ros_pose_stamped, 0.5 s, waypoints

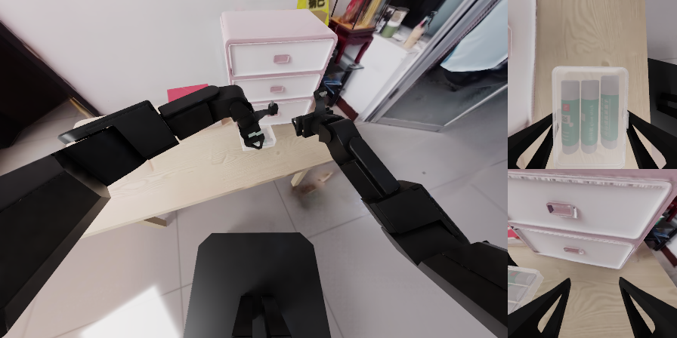R 644 -167 122, 85 27 -45, 33 -94 7, 74. L 586 7 78, 6 -36 -93, -97 -23 2, 90. Base. Camera 217 23 483, 50 -1 -87, -1 -100 1
right_pose: {position: {x: 0.6436, y: -0.1669, z: 0.1215}, orientation: {x: -0.835, y: -0.163, z: -0.523, w: 0.058}}
right_gripper: {position: 0.0743}
left_pose: {position: {x: 0.5861, y: 0.0072, z: 0.0783}, orientation: {x: 0.771, y: -0.610, z: 0.138, w: 0.123}}
left_gripper: {position: 0.0900}
base: {forward: 0.0000, left: 0.0000, turn_left: 0.000}

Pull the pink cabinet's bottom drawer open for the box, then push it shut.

right_pose: {position: {x: 0.6473, y: -0.1530, z: 0.1243}, orientation: {x: -0.828, y: -0.130, z: -0.543, w: 0.050}}
right_gripper: {position: 0.0749}
left_pose: {position: {x: 0.5969, y: 0.0282, z: 0.1401}, orientation: {x: 0.757, y: -0.622, z: 0.147, w: 0.136}}
left_gripper: {position: 0.0792}
base: {forward: 0.0000, left: 0.0000, turn_left: -0.001}
